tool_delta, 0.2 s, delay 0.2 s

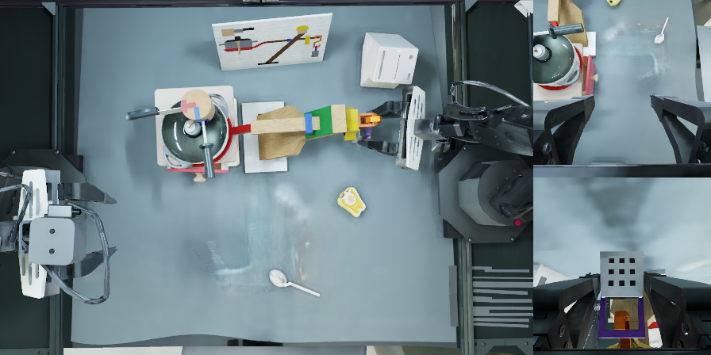R 206 784 133, -70 71 7, -13 -3 -99, 41. L -217 563 -42, 58 82 0, 1 -1 -100, 61. Camera 848, 1 100 5, 100 -1 0

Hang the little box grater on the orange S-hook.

R499500507501500499459 L500500500500500500501
